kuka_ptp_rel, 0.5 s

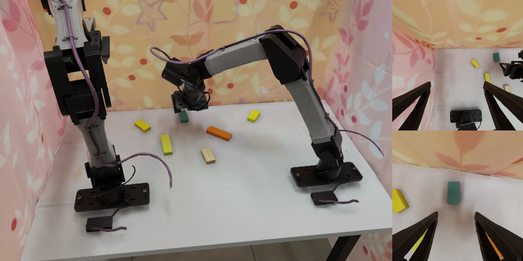R joints 57 124 95 -41 22 47, 322 63 73, 48 5 -87, 10 -99 -1, 63. L joints 12 75 91 -79 6 12, 281 351 305, 46 -1 -89, -3 -100 0, 90. Camera -571 159 731, 76 -11 -64, -14 -99 0

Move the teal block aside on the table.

R: PTP_REL {A1 -0.05, A2 2.17, A3 0.22, A4 1.89, A5 0.42, A6 0.04}
R: GRIP(59.8)
